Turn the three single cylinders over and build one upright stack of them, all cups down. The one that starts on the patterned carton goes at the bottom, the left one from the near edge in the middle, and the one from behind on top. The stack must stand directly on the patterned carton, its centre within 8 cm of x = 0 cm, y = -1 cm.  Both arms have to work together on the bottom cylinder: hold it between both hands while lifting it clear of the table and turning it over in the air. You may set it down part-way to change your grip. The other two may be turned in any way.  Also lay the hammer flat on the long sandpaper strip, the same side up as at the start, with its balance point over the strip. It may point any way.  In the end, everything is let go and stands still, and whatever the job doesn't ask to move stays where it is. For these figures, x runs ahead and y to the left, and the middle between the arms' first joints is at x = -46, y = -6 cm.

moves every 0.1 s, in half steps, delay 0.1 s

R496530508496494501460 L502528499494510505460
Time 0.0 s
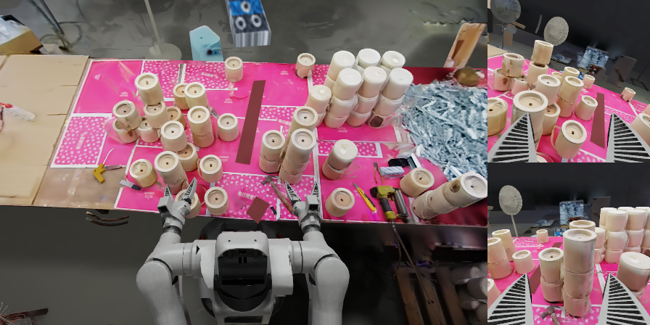C562 R560782380500536593600501500118e541740218 L433782379498535594594469514119e447741215

R495558516492488499460 L503556498486522508460
R495544514493492500460 L507542502489518506460e426524511
R493542518493492500469 L508532504492514506470e420514510
R493560520492488499477 L507544500489518508479
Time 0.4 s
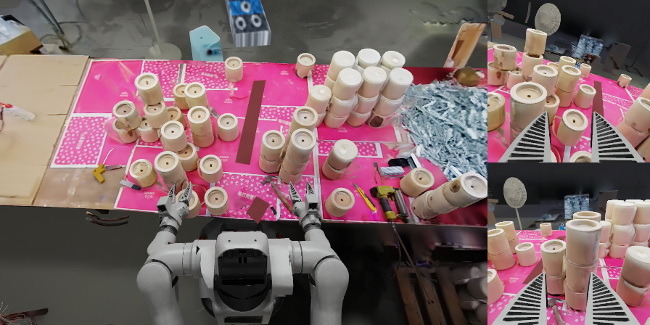C562 R559790382495540591600500506058e545747221 L433790378505541591596474506057e439745217

R492572523490484500495 L507554500488522507500
R494542515494490499500 L507530502494514505500
R494540515494492499500 L504530502494514505500
R493558518492488499500 L504542499490518507500
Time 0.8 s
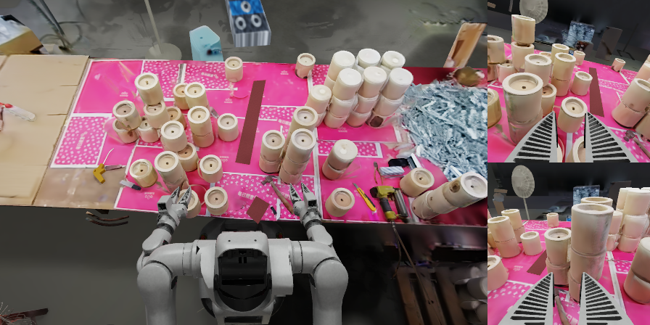C562 R558801385488545588599500514042e550755227 L433798378513548587598479497043e428748220

R496572521489486498500 L504550499489520508500
R496544515494490499500 L503530500495512506500e452502519
R496542515493490498500 L500530500493514508500e450500520
R494556519490488497500 L503542498492518509500
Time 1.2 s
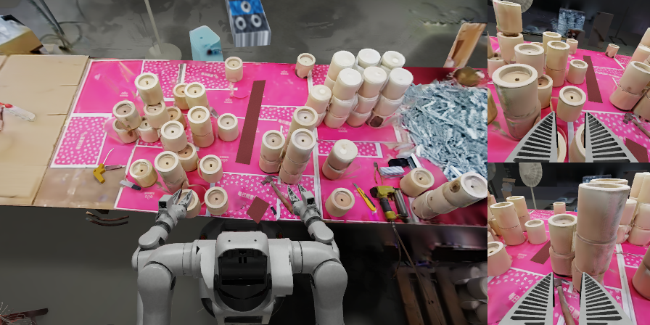C562 R557813388482551584598500521042e556761233 L433806377520554582598483487043e418749225

R495568524490486497500 L503550500490520510500
R498542517494490499500 L500532500493514508500
R495542516493490498500 L498530501493514508500
R493558520492488496500 L497542500492518509500
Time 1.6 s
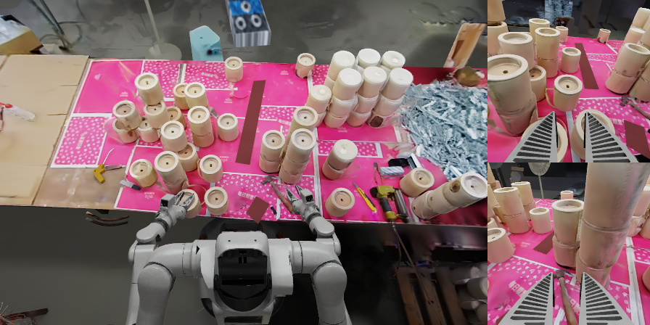C562 R557824391476556579596500529042e562767240 L435814377526559576596487477043e409750230

R494572522489486496500 L497550500491520512500
R499542516495490496500 L497532500494512509500
R499542518495490496500 L500530500493514508500
R493558520492488496500 L502542499492518509500
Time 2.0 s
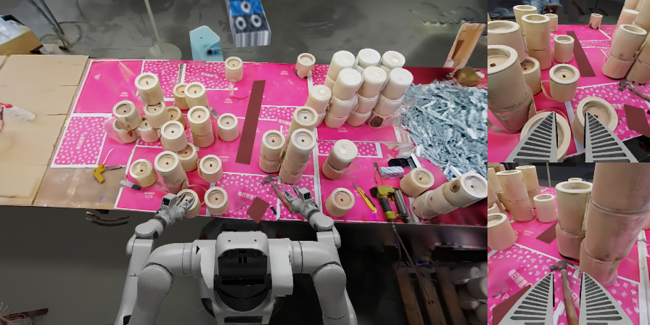C562 R555835393471561574593500536042e568770248 L434821376531565570594491467043e400749236

R495566526492486493500 L498550501491520512500
R498540521496490495500 L498530501496514508500
R498538521496490495500 L497528502496514508500
R494554522494488495500 L500540500494518509500
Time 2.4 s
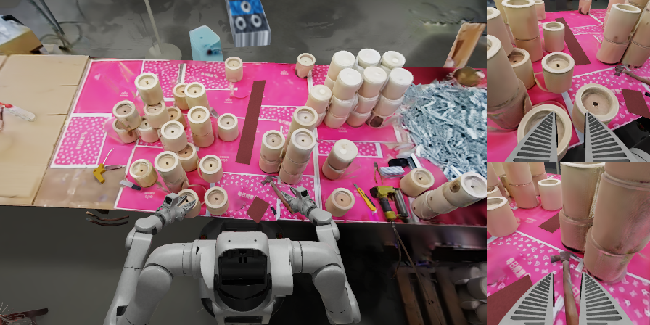C562 R554847396468566568590500543042e572773256 L434829375535570562590494457043e393748243

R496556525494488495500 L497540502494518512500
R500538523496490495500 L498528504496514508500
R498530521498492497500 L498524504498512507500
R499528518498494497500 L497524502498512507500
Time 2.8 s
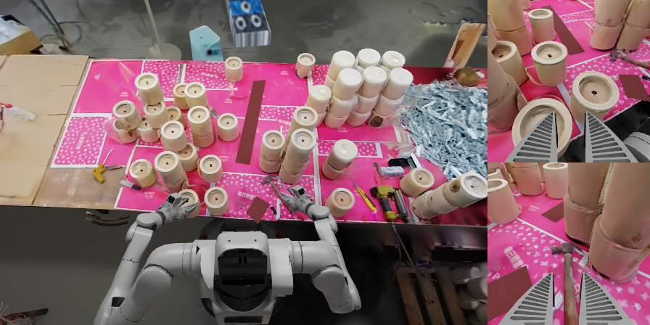C562 R553857399465570562587500550042e575776264 L434836375537574556585497447043e387747250

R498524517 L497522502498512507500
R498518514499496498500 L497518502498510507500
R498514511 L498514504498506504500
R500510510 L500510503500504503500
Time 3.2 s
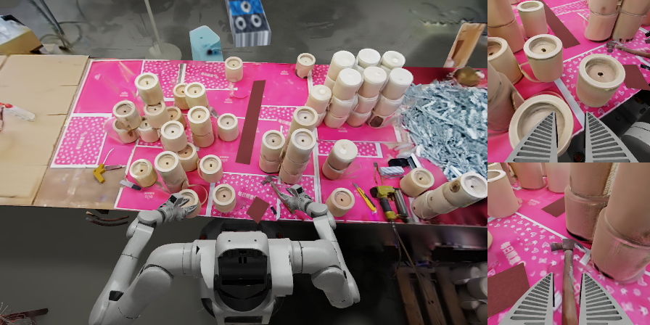C562 R552862401464571560586500552042e576777269 L434841375538577552581499442043e384746255

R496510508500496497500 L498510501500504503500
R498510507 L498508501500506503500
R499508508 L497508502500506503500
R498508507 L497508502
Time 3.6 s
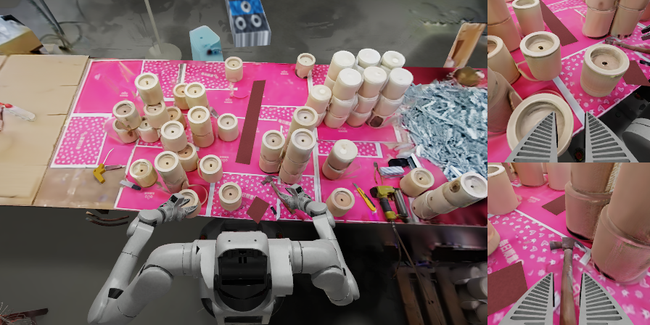C562 R552864402464572559585499553042e576777271 L434842375538578550579500439043e383746257

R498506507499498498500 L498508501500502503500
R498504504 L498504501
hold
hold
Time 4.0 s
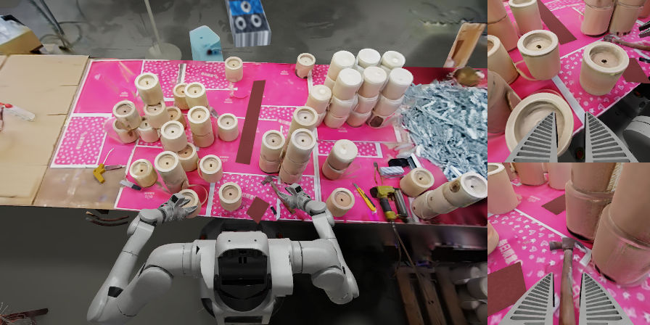C562 R552865403463572559584499554042e575778273 L434843375538578549578500438043e383746258

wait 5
R489524516
R477546530
R481536534
R488526531
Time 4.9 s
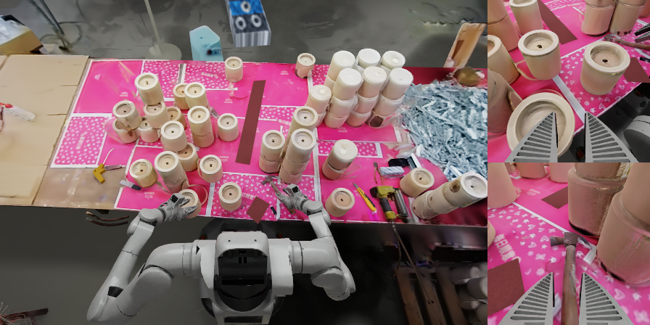C562 R549872405463573557584499554042e573779276 L434843375538578549578501438043e383746258

R489528526
R493522518
R498514511
R500508507
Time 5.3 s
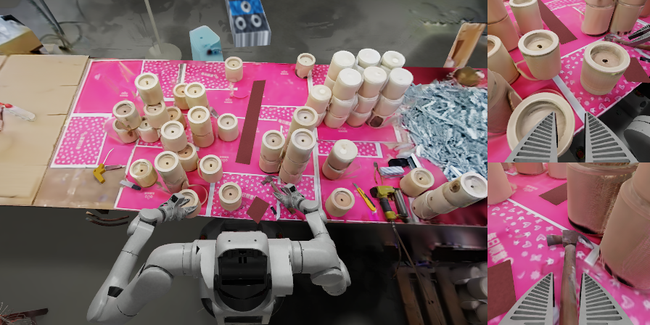C562 R547878408463573558584499554042e571780281 L434843375538578549578501438043e383746258

R499504506
R498502507
R498502507
R499498506503500500460
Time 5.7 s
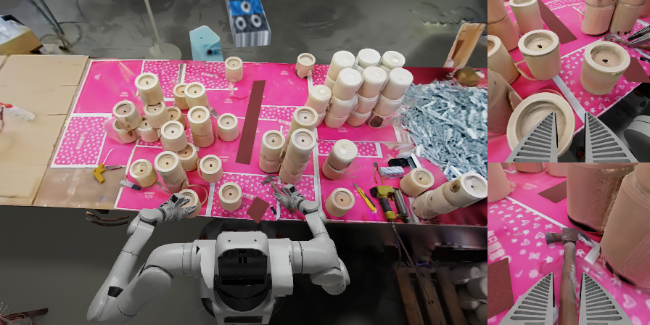C562 R547879408463573558584499554042e570780282 L434843375538578549578501438043e383746258

R499496506503500500460
R498496504501500502475
R500496503501500502475
R500496503501500502475
R498482501
R500470503
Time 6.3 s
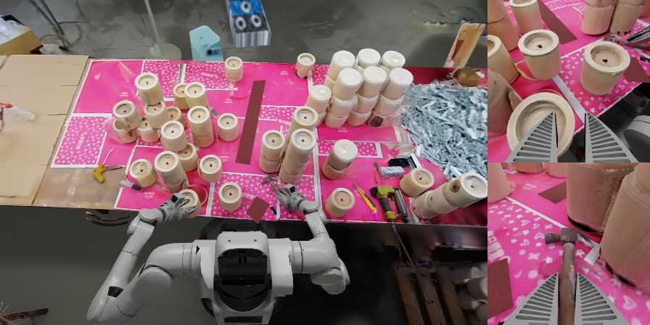C562 R547879408463573558584499554025e570780282 L434843375538578549578501438043e383746258

R472456503
R446450501
R430454507
R432462516
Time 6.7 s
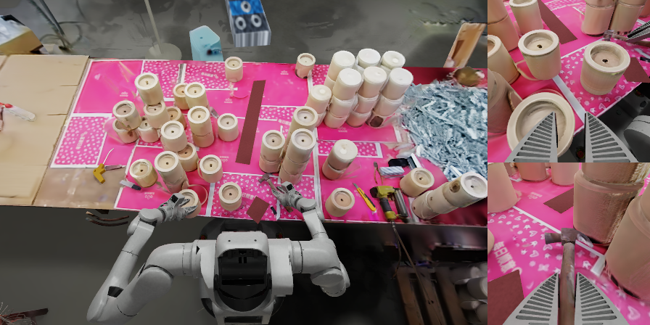C562 R541872409463572558584499554025e569780280 L434843375538578549578501438043e383746258

R435462523
R458468524
R460474533
R451478541
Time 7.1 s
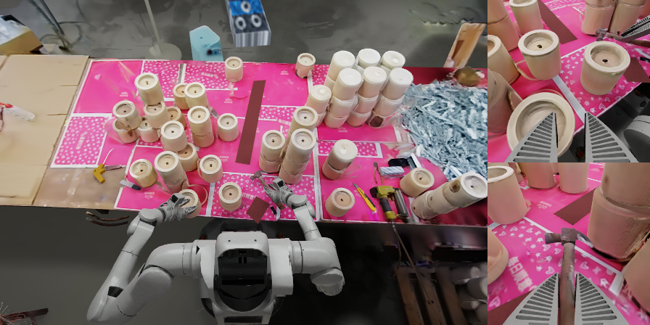C562 R530867411463573558584500554025e565781281 L434843375538578549578501438043e383746258

R438470551
R462478539
R465484544
R459490553
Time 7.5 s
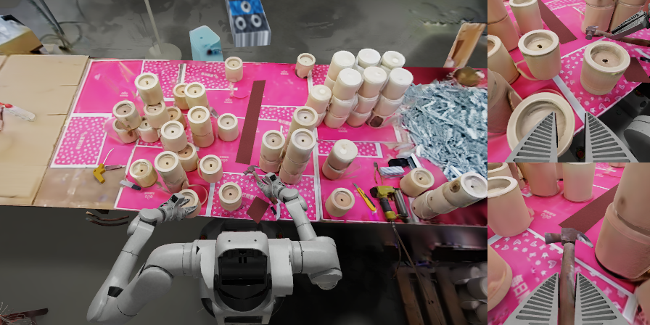C562 R521864418463573558584500554025e560782287 L434843375538578549578501438043e383746258

R448484564
R467484550
R471490552503506500490
R468498561502512499490
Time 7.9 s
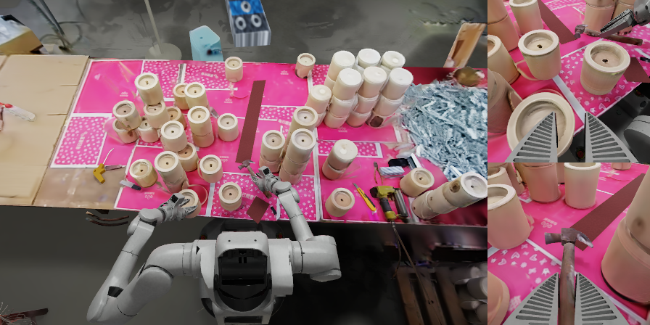C562 R513863427463573558584500554025e554782296 L434843375538578549578501438043e383746258

R454494569503514500490
R465490551503510500490
R469494553501512502490
R472504566503516500490
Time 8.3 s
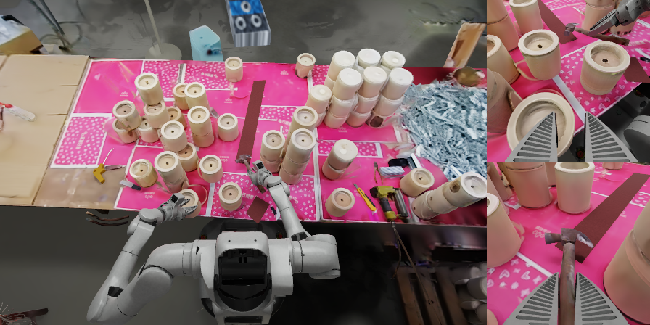C562 R507865436469573561589499547025e545780305 L434843375538578549578501438043e383746258

R466502578504518502490
R475494556504512502490
R480498557504512502490
R489510563504514502490
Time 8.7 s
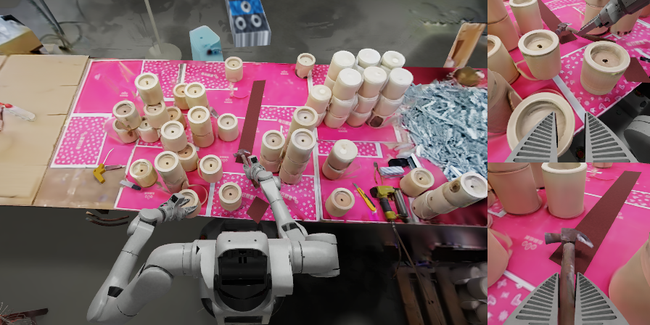C562 R503868447475573563593499538025e536775314 L434843375538578549578501438043e383746258

R487508562502514503490
R486494545502508503490
R489500528
R495512516
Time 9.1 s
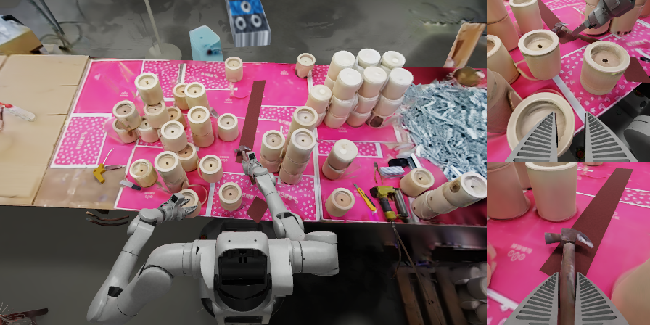C562 R502872455480573565595498532025e531769324 L434843375538578549578501438043e383746258

R498516511
R498506514
R497502512
R497502512
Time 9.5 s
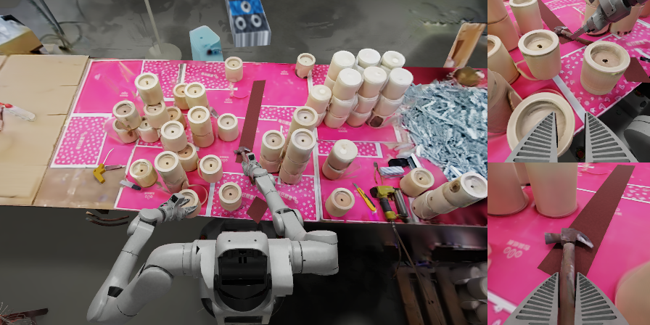C562 R502876455480573565595498532025e531767328 L434843375538578549578501438043e383746258

R496502511
R498500511
R497494512e506498508
R498496511
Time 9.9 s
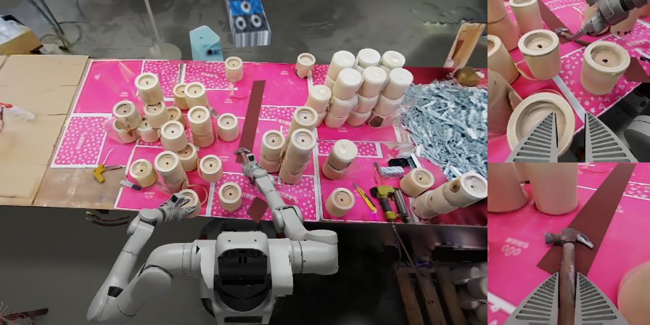C562 R501878455479573565595499532025e530765331 L434843375538578549578501438043e383746258

R507500512
R503500510
R499498506
R499496506
